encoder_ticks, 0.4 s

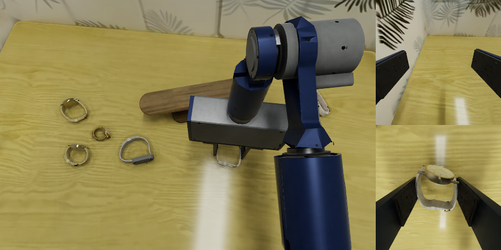R joints -61 110 84 -79 -15 111 11, 441 -137 44, -1 0 -100, -3 -100 0, 48. L joints -44 -90 108 -146 33 34 -22, 389 401 142, 93 1 -36, 2 -100 1, 86. Camera 271 -94 561, 39 8 -92, 10 -99 -5
1352,3296,3006,1146,1879,3306,2179,48,1550,1028,3279,390,2420,2431,1801,86

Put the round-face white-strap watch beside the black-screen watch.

1387,3402,2970,1322,1828,3197,2288,41,1556,1024,3280,393,2423,2423,1802,86
